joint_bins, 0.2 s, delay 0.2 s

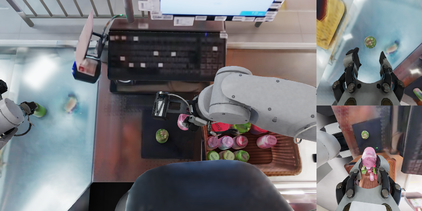R joints -125 58 147 -114 30 -10 59, 337 -56 282, 5 25 -97, 97 -23 -1, 37. L joints -57 -19 78 -101 -43 38 -21, 422 504 124, 35 22 -91, 53 -85 0, 55. Camera 184 34 964, 27 -1 -96, -4 -100 0

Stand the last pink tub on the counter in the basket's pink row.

146 83 116 116 121 106 153 33 128 128 128 128 128 128 128 118
